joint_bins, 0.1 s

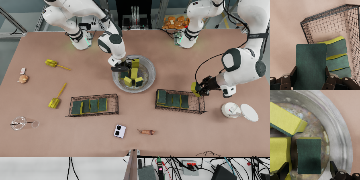R joints 39 18 13 -125 -7 144 58, 346 -87 86, 2 1 -100, -3 -100 -1, 85. L joints 6 11 -8 -120 -16 126 -57, 549 466 169, -9 -26 -96, 91 -41 3, 56. Camera 829 25 931, -34 -1 -94, 0 100 -1

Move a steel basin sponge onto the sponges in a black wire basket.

128 128 128 128 128 127 127 243 120 130 125 127 143 137 134 44
